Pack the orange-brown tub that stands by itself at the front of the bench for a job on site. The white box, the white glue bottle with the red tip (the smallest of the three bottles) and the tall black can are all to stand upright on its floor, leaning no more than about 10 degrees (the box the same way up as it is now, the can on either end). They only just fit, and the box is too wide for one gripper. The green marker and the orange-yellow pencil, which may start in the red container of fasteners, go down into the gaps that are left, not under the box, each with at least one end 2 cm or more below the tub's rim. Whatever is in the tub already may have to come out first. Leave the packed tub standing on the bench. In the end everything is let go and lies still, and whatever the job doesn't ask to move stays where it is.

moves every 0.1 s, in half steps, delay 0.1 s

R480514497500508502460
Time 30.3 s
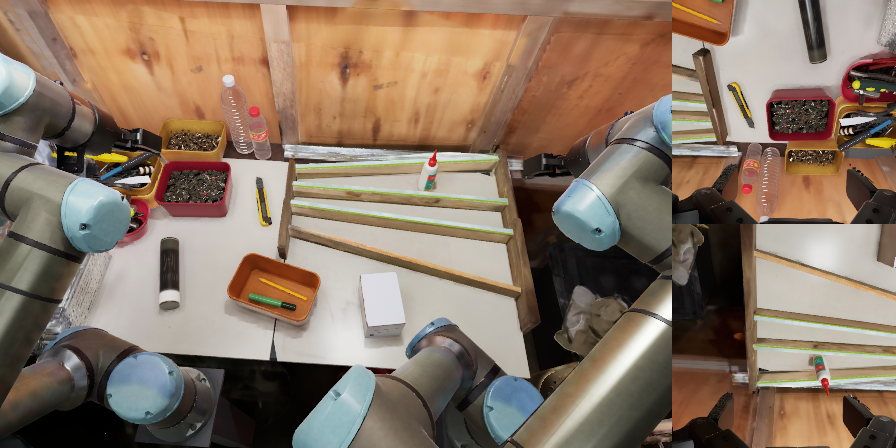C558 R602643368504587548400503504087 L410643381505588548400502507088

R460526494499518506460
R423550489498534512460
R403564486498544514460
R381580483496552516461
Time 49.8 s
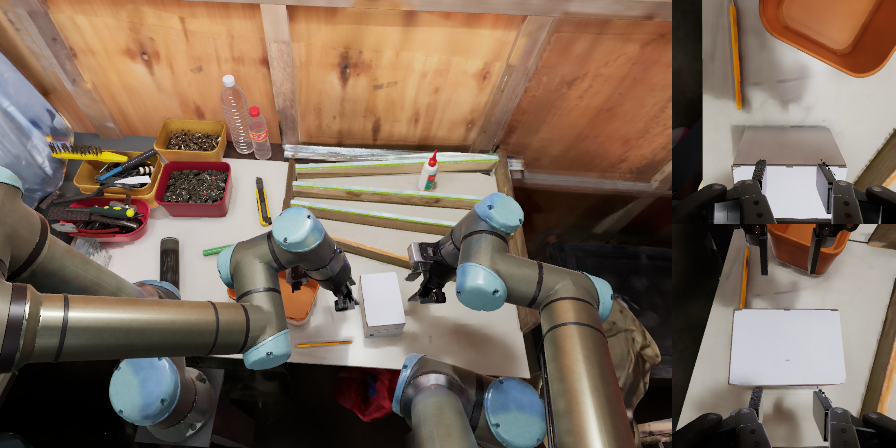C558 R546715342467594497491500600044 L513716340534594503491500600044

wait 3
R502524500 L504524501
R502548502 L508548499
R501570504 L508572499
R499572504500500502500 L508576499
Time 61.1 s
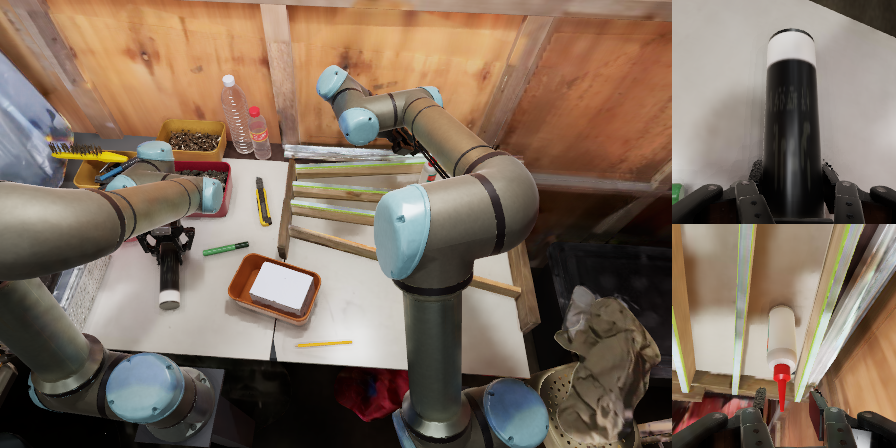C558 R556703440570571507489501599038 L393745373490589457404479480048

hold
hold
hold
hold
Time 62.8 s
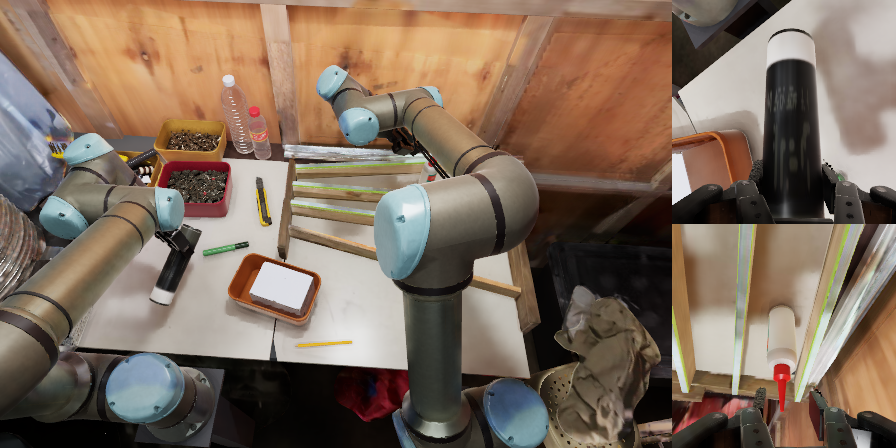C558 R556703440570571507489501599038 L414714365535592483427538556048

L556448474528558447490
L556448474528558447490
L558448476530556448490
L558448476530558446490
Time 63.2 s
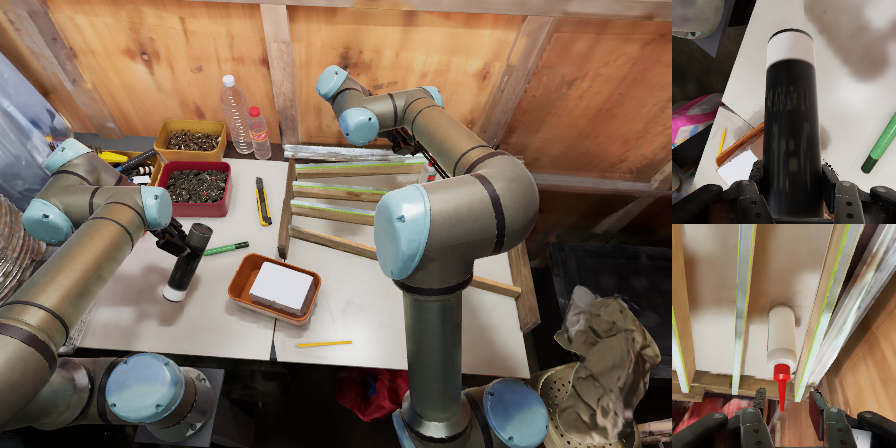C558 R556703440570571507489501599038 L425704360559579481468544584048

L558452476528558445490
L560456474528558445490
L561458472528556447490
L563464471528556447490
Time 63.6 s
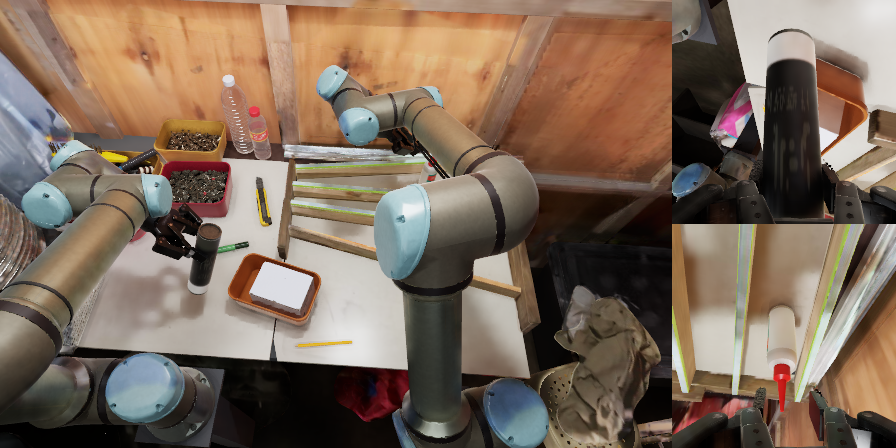C558 R556703440570571507489501599038 L436695355574560469515530594048

L561470472528556449490
L554482478522546457490
L543490480519536466490
L524498489509518483490
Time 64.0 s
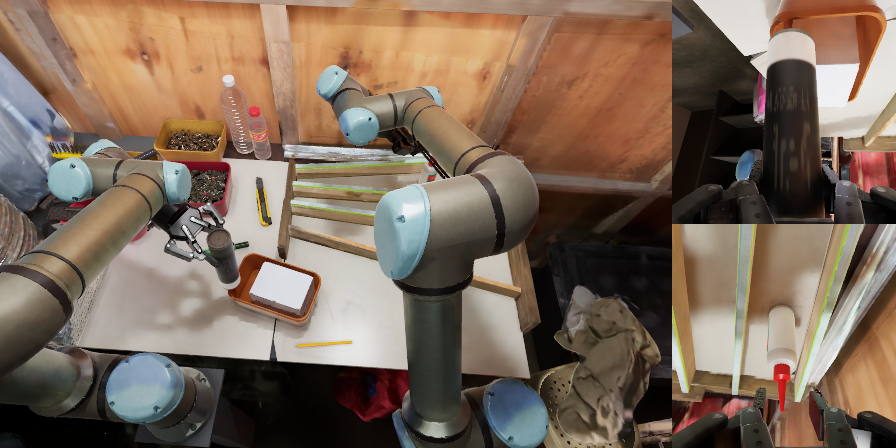C558 R556703440570571507489501599038 L446691351577543452550505586048

L509500495505508493490
hold
hold
hold
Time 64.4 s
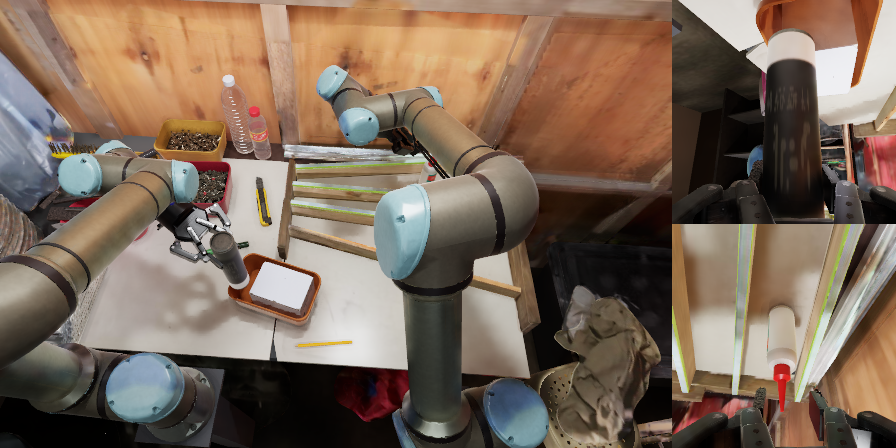C558 R556703440570571507489501599038 L448690350576540449556500583048

hold
L502508500
L504518501498500500490
L504542501
L504560499
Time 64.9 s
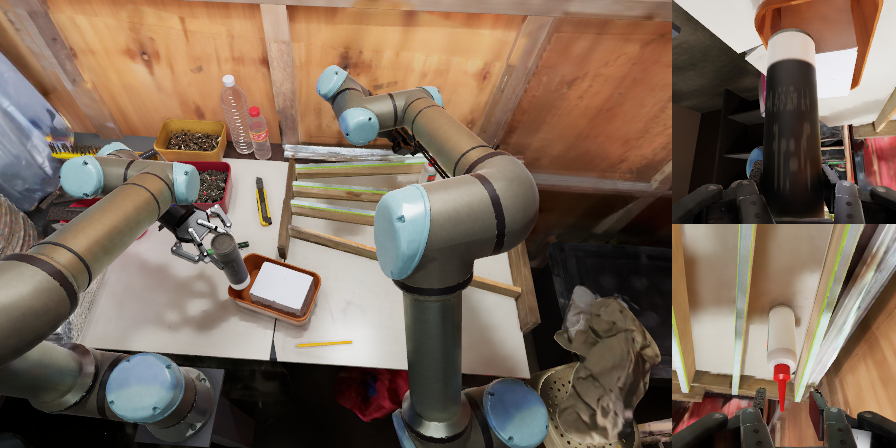C558 R556703440570571507489501599038 L448693350576540449555500583048

L502570498
L504570499
L502562498
L502554498
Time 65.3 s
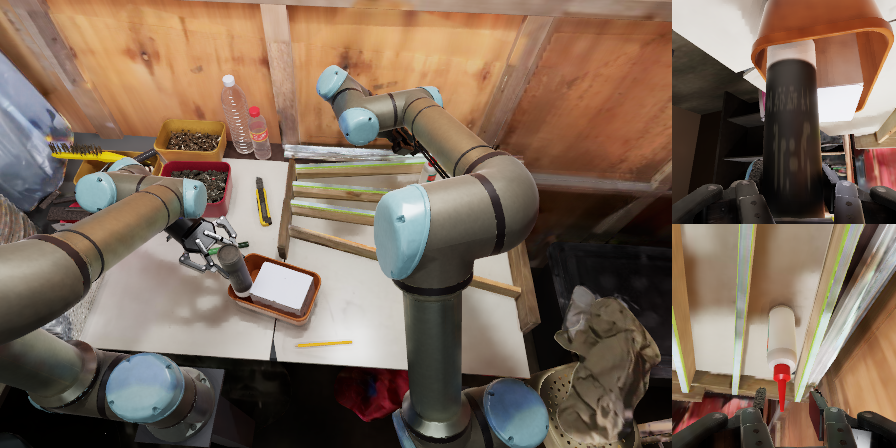C558 R556703440570571507489501599038 L449705350576540449555500583048

L502540498
L502534500
L502530498
L502530498
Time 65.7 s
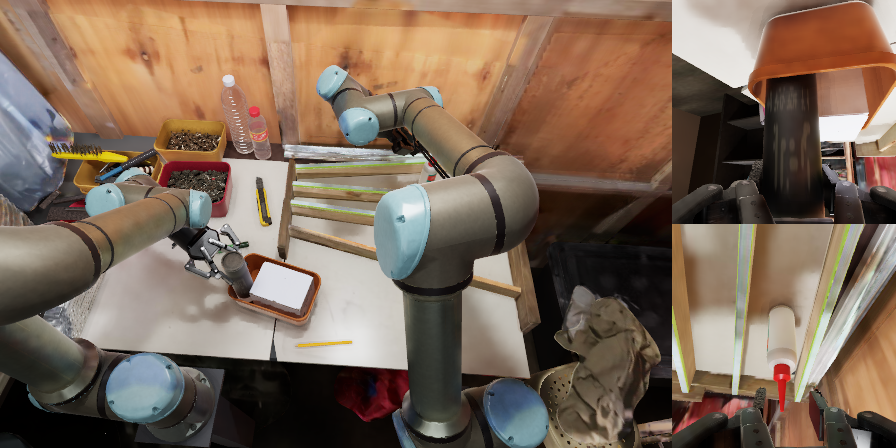C558 R556703440570571507489501599038 L449712350576540449555500583048

L502520498
L502508500
hold
hold
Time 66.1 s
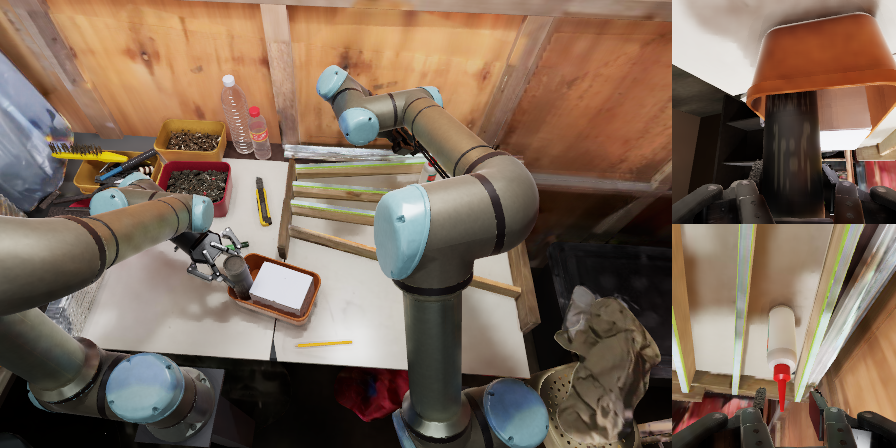C558 R556703440570571507489501599038 L449715349576540449555500583048

hold
L500500500498500500514
L500500500500500500512
L500500500500500500512
L500500500500500500509
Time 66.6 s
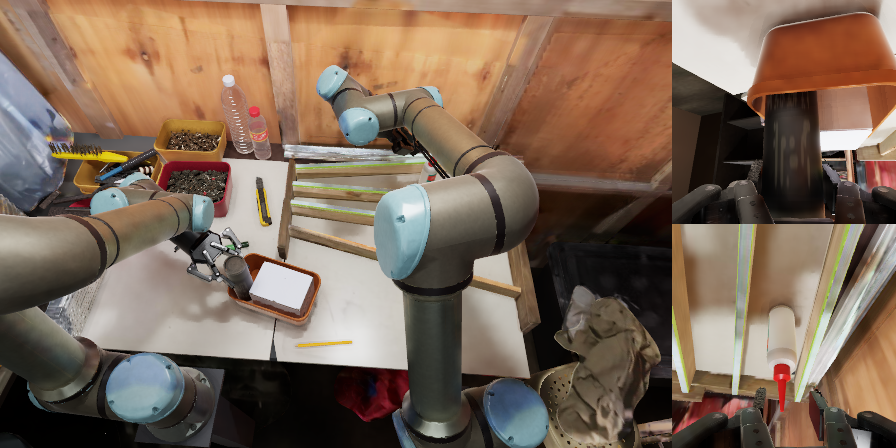C558 R556703440570571507489501599038 L449715349576540449555500583056

hold
hold
hold
hold
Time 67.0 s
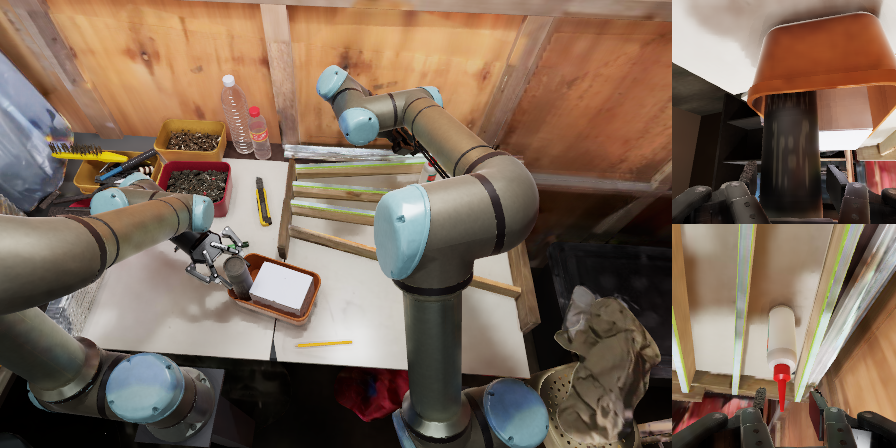C558 R556703440570571507489501599038 L449715349576540449555501583060

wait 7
R520518501 L482484514
R538536502 L464470525
R560554503 L446466539514512498500
R564558503 L444476540527522496500
R558556502 L446492541548538493470
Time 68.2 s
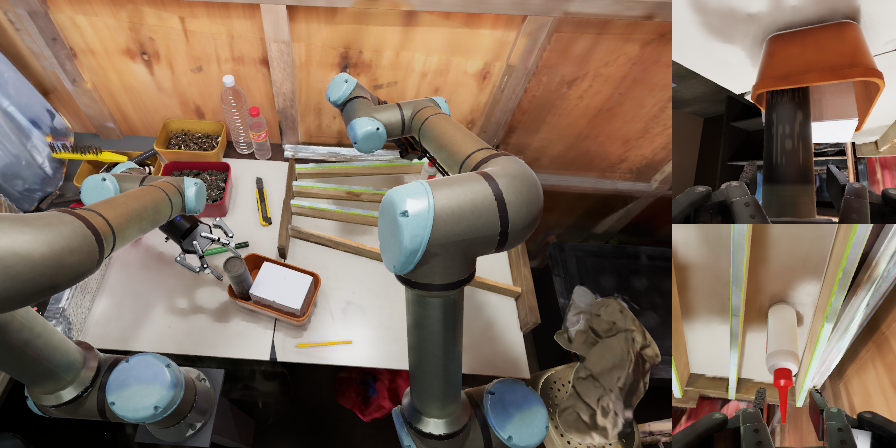C558 R563709440570571507489500599038 L443711354574541448559496581060

R548548501 L450506537556546490470
R536536501 L459518532564552489471
R530528502 L465522531562552489486
R518516501 L472526528562552489500
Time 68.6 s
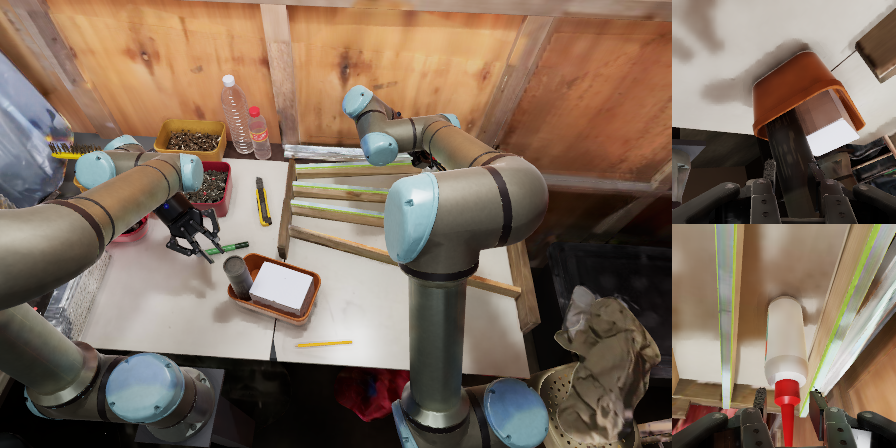C558 R572717441570571507489500599038 L434712361562557445578468554030

R510510499 L471526530564554489500
R504506499 L472528528564554489500
R504504501 L472528526564552489500
R504504501500500500462 L472528526562552489500
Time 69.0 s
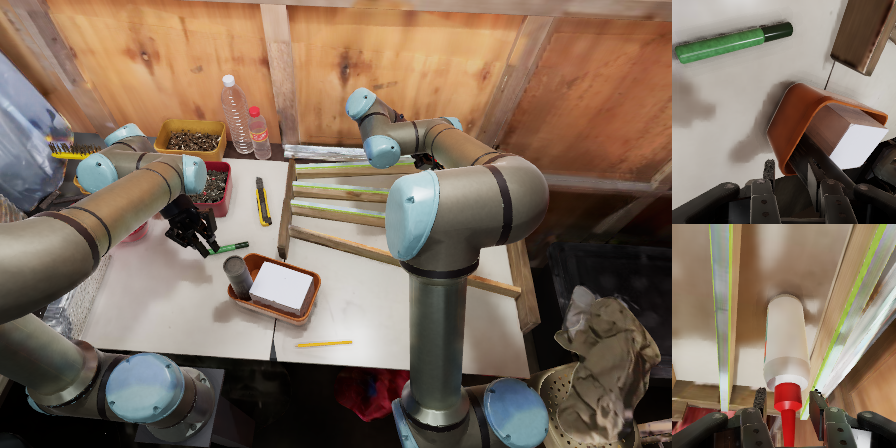C558 R573719441570571507489500599038 L429717366549574453585449508030

R504504499500500500462 L472526528564552489500
R502504498500500500463 L472528528562552489500
R502502498500500500477 L474526529562552489500
R502502498500500500478 L474526529562552489500
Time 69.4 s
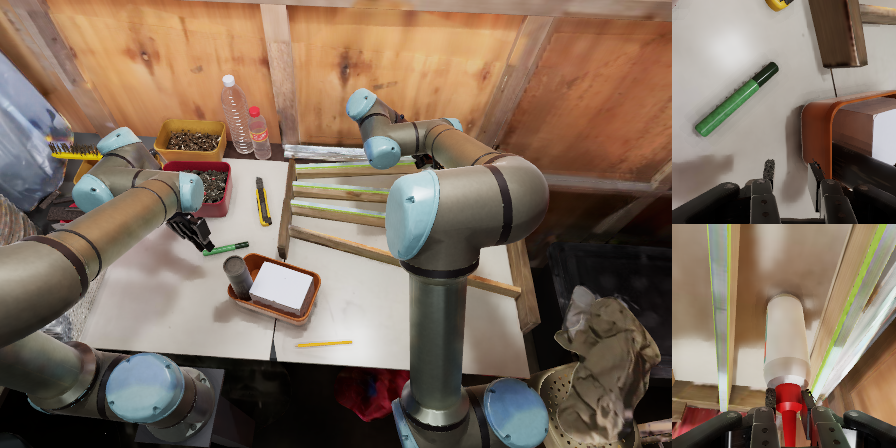C558 R573719441570571508489500599022 L424722372542586471576449459030

R502502498500500500478 L474526529564552489500
L472526528564552489500
L472526528564552489500
L474524525558548490500
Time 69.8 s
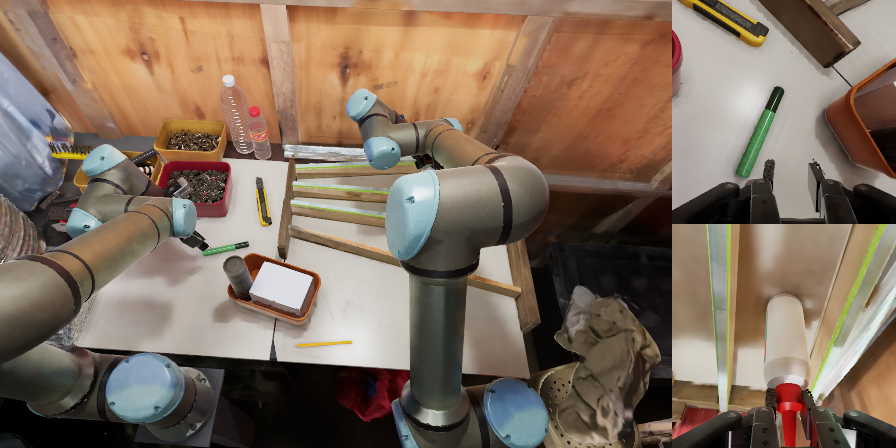C558 R573719441570571508489500599022 L419727377542590494552470420030

L478522523554546492500
L484516516539534494500
L488512512529524494500
L495508503512510498500
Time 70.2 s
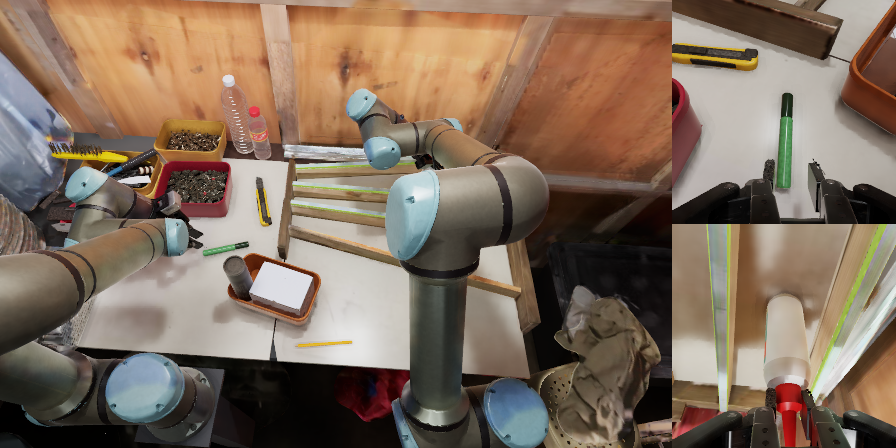C558 R573719441570571508489500599022 L415730382547587510528496404030

L498504502506504499500
hold
hold
hold
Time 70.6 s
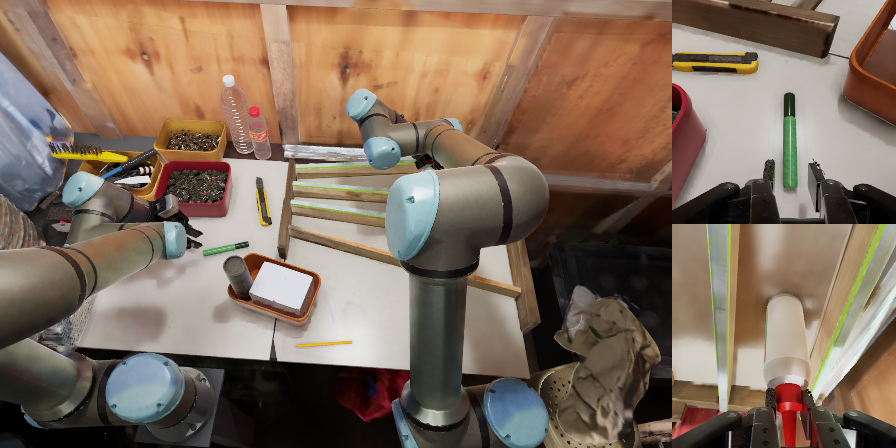C558 R573719441570571508489500599022 L414731382548587513525500403030

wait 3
R500476498
R500450498
R500422500
R500414500
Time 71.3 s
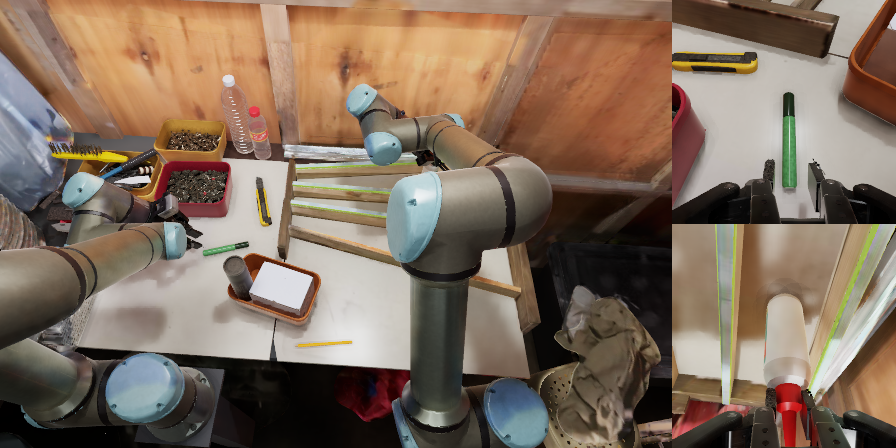C558 R573714441570571508489500599022 L414731382549587513525500403030

R485416490500508500490
R473420480500514500490
R435436458502530500490
R410448440502540500490
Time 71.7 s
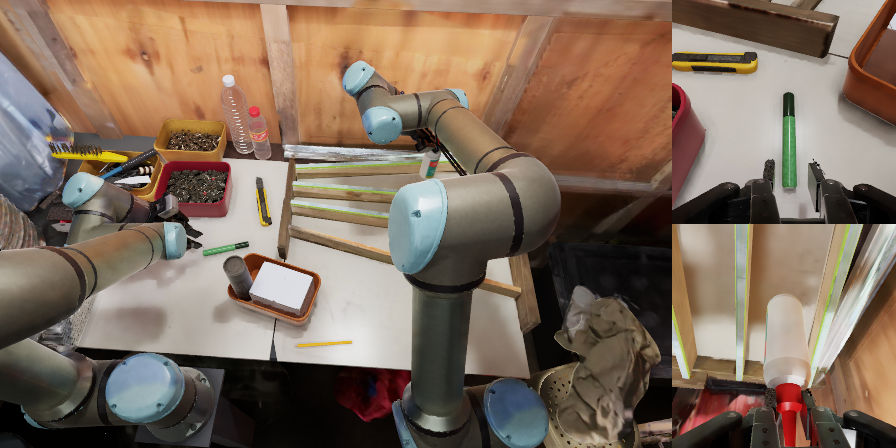C558 R570700438571571503495501600022 L414731382549587513525500403030

R383462426502552500490
R382470422500554500490
R378472420500556500490
R378474420498554500490
